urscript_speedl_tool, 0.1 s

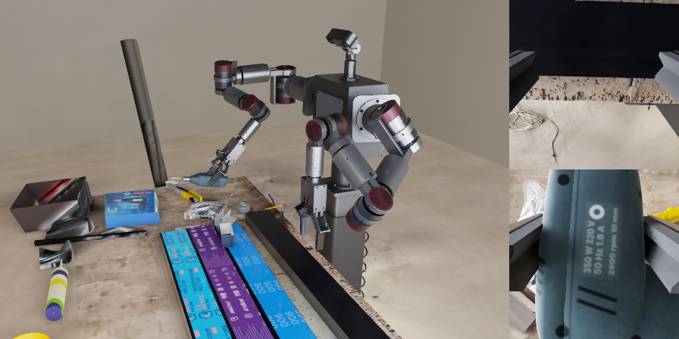R -187 750 1927, -63 75 -20, -32 -1 95, 57. L 169 724 1347, 0 100 1, -37 -1 93, 82. Camera 865, 0 34 94, 100 0 0

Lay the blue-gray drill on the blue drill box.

speedl(in_tool([0.172, 0.006, 0.014, 0.43, -0.01, -0.48]), a=5) # right
rq_move(203) # right
speedl(in_tool([0.000, 0.000, 0.000, 0.00, 0.00, 0.00]), a=5) # left
rq_move(3) # left
